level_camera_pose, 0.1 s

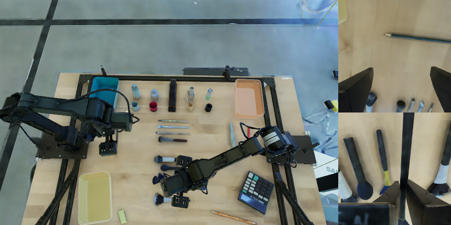R 26 978 134, -27 96 5, -13 2 -99, 6. L -226 880 296, 0 100 0, -15 0 99, 60. Camera 1046, 0 91 41, 100 0 0
R507744283473596505487502401006 L444720324500600500485500599060

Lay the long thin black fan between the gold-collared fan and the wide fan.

R501744280469595501497500400000
